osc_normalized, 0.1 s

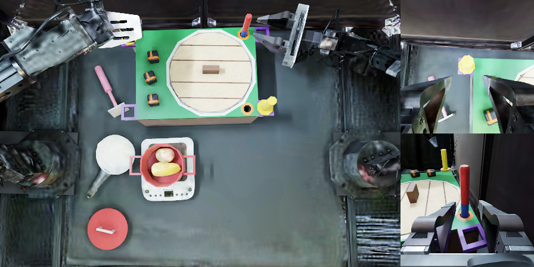R 340 -148 175, 26 95 -14, 96 -26 1, 33. L 305 202 235, 49 1 -87, 6 -100 2, 43. Camera -1 0 851, 11 1 -99, 0 -100 -1

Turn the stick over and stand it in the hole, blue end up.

[-0.001, -0.004, 0.000, 0.000, 0.000, 0.000, -0.11, 0.000, 0.000, 0.000, 0.000, 0.000, 0.000, -0.45]
